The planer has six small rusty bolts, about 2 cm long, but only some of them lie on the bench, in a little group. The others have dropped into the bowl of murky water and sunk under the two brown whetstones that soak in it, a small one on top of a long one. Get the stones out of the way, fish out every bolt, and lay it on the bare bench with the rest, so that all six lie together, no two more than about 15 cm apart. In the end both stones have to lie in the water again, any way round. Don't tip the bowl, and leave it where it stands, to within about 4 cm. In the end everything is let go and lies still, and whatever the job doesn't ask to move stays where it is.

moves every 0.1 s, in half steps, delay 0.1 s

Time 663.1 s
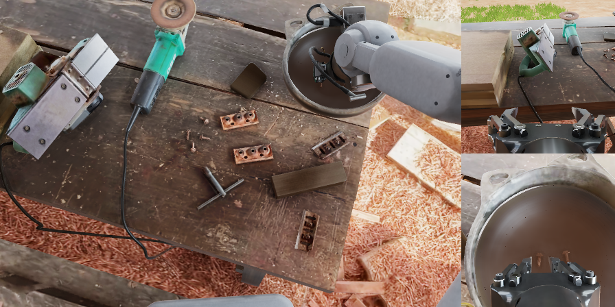C567 R555712389500591542600498506027e586593290 L379686294528560575594500465089e388649151

R499508506
R499508506
R499508506
R501508506e508512503
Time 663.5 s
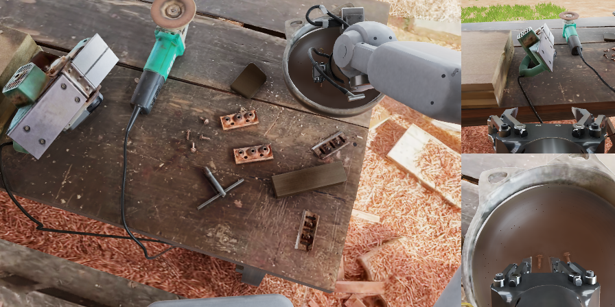C567 R555714390500591542600498506027e585594291 L379686294528560575594500465089e388649151

R500508504e508512503
R502508504
R504508504
R501506506
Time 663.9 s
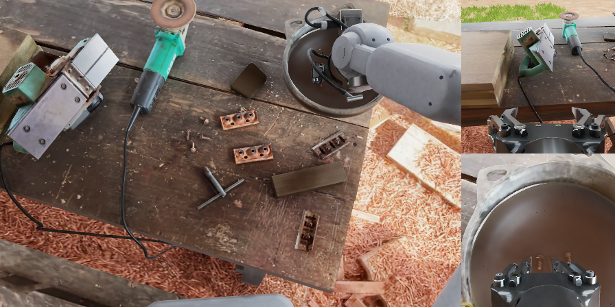C567 R555716390500591542600498506027e586596292 L379686294528560575594500465089e388649151

R499508506
R499506506
R502502502502500500472
R500502500502500500472
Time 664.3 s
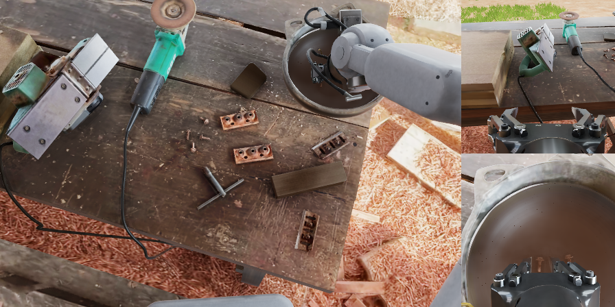C567 R555717392500590543600498506018e586597292 L379686294528560575594500465089e388649151

R500502498500500500482
R502500498500500500488
R502500498500500500488
R502502498500500500488
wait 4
R494484495502498498490e501490494
R475444487508494499490e511468473
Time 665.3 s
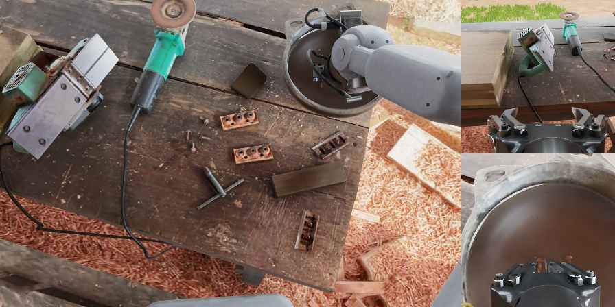C567 R555716391500590544600497506012e587594290 L379686294528560575594500465089e388649151

R454400477516490502490e522444450
R439378465520486504490e527436435
R440390457518486502490e525444434
R460428465512490501490e519466454
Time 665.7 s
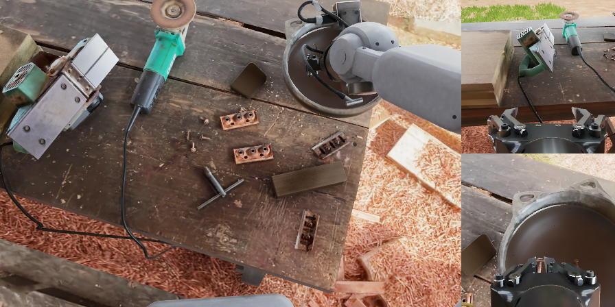C567 R545695386495584554599497513012e590586282 L379686294528560575594500465089e388649151

R478470481506494501490e508486479
R494492495
hold
hold
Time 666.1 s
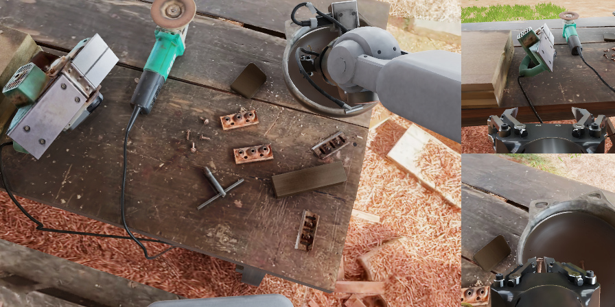C567 R542691383493582556599498516012e592583278 L379686294528560575594500465089e388649151

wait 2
R477500489500496500490e496498502
R418500459502482500490e486490502
R348498419506466503490e475482505
R317500385506458503490e469478505
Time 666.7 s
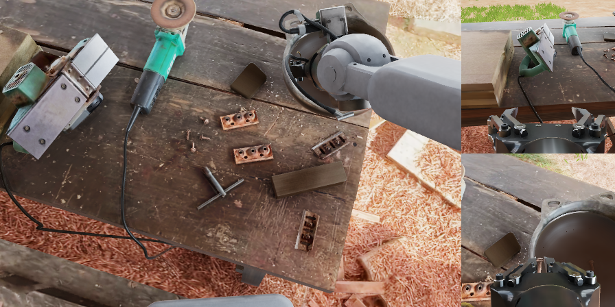C567 R528690377486581558596497527012e590581278 L379686294528560575594500465089e388649151

R339504376504460502490e471480505
R394504406502472502490e482486502
R455504455500488500490e492496501
R489500489
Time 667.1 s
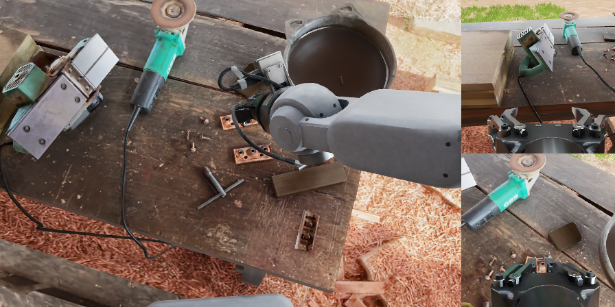C567 R506691360475579555589497545012e586579279 L379686294528560575594500465089e388649151

hold
hold
hold
R485530492496496498490e483508522
R453600473489488493490e442530566
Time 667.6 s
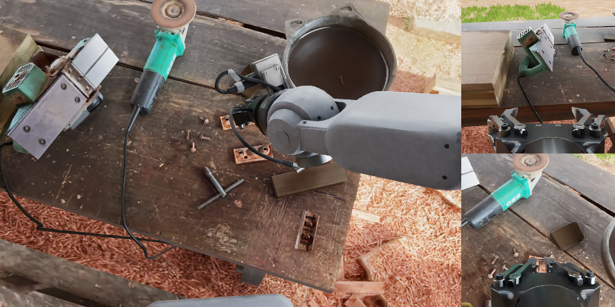C567 R505693359475580555589497546012e582581282 L379686294528560575594500465089e388649151

R425654450481482490490e409552599
R431636446481484492490e421554582
R464562476492492497490e464530538
R490510501
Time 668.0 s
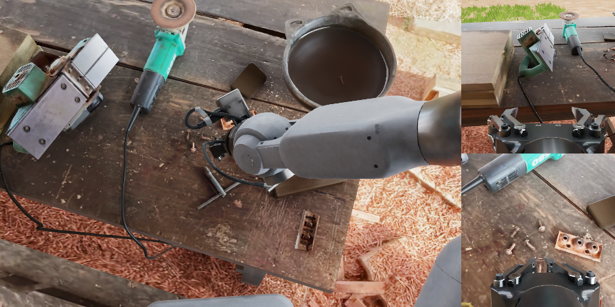C567 R493716351474586543584497554012e571587294 L379686294528560575594500465089e388649151

R498498504
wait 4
R500502502
R500506502
R500510502
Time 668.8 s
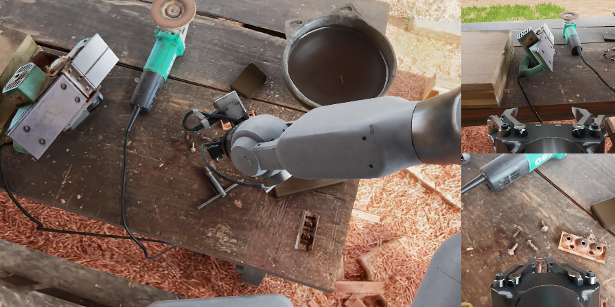C567 R493716351474586544584498554012e571588295 L379686294528560575594500465089e388649151

R502510500
R502510500
R502510500
R502506500498500498516
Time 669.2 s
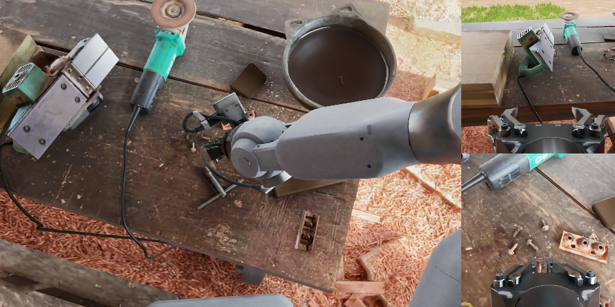C567 R492718351474586544584498555012e570589295 L379686294528560575594500465089e388649151

R504502500500500498516
R502500502500500500513
R502502500500500500505
hold
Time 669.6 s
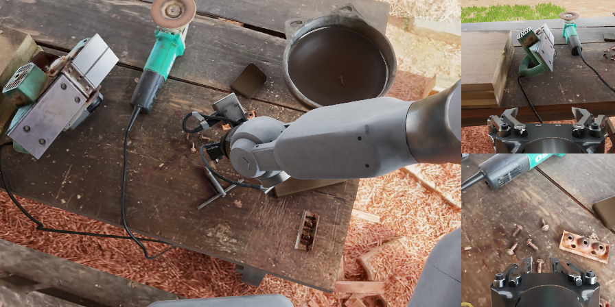C567 R492718352474586544584497555026e570589296 L379686294528560575594500465089e388649151

hold
R504502500
R504502500
hold
hold
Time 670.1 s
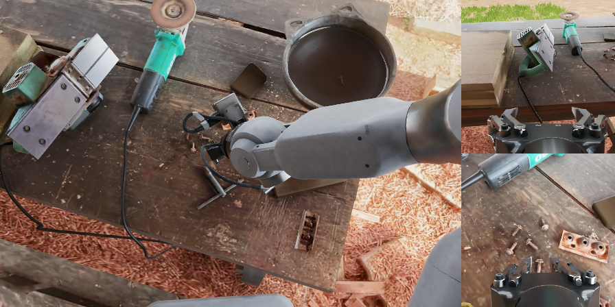C567 R493718352474586544584497555027e572587293 L379686294528560575594500465089e388649151

hold
R511468509502504502500e514482481
R534396524510508505500e545444441
R543342527517512510500e567422403
R533364514515510510500e556438414
R514440498506502505500e525472458
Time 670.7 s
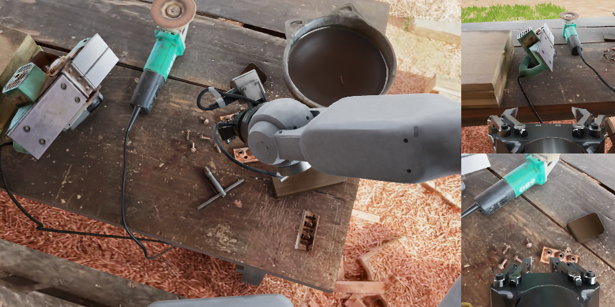C567 R500694356473580553588497548027e579579284 L379686294528560575594500465089e388649151

R503488494
R500502496
hold
hold
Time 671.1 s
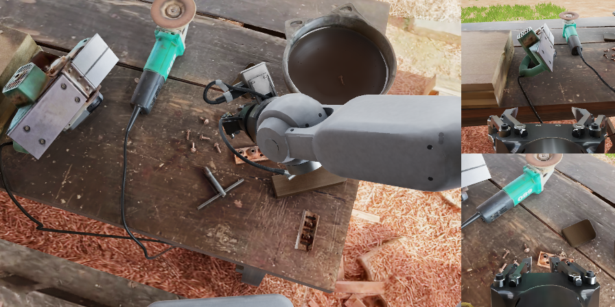C567 R500693356473580553587498548027e581576279 L379686294528560575594500465089e388649151

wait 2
R521504514498504498500e498496498
R575508552494512495500e501492492
R643506594490522495500e504488484
R691496613490530495500e506486479
R694486602492530495500e506488481
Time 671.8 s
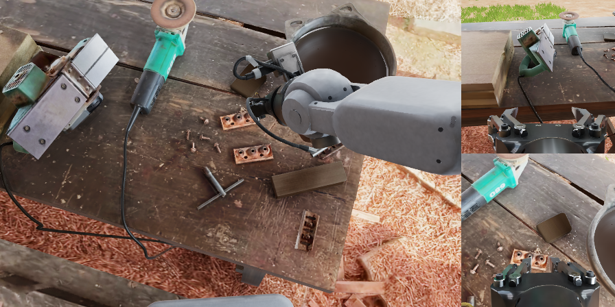C567 R524695369481585549593498538027e581575277 L379686294528560575594500465089e388649151

R638484565496520496500e504492486
R563488531500510498500e503496494
R513494509
hold
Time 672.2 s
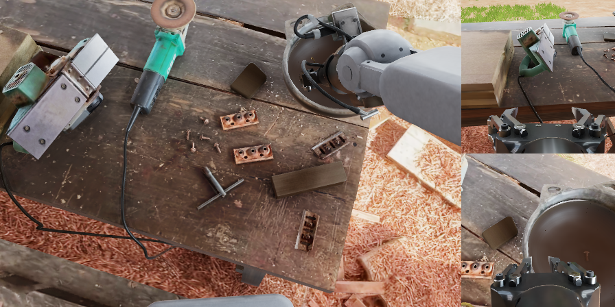C567 R542693376487586549596497529027e582573276 L379686294528560575594500465089e388649151

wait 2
R513510507496502500500e491502509
R546538523488504499500e470508531
R588564542482508496500e446518556
R619566555483512494500e430528569
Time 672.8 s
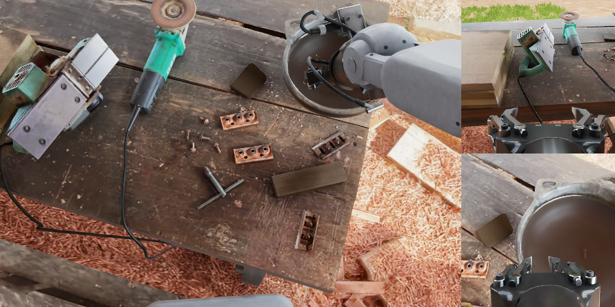C567 R549700380488590542596500527027e576575281 L379686294528560575594500465089e388649151

R618550561485510490500e426536570
R594528559489506491500e435538559
R556510544495502493500e455528539
R526500523e480512516
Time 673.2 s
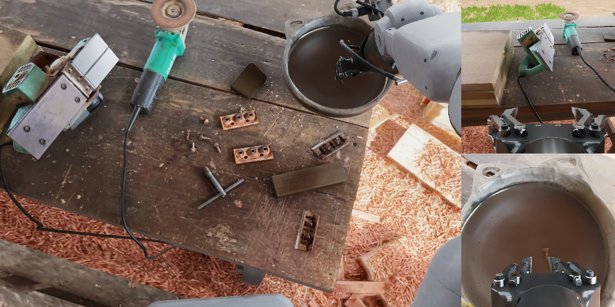C567 R567708389494594534597498523027e565581291 L379686294528560575594500465089e388649151

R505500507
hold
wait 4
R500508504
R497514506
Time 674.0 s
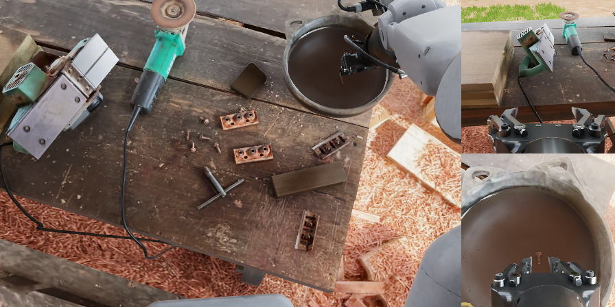C567 R568708390495594534597497523027e563582293 L379686294528560575594500465089e388649151

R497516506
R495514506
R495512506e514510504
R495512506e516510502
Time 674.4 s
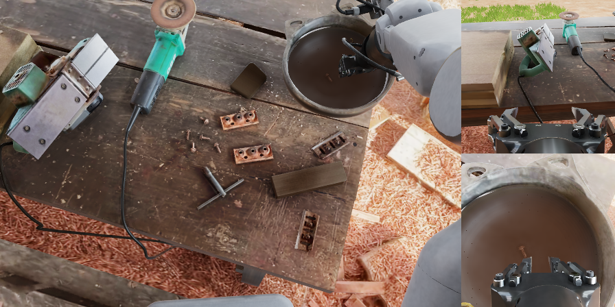C567 R568711391495594534597497523027e564584295 L379686294528560575594500465089e388649151

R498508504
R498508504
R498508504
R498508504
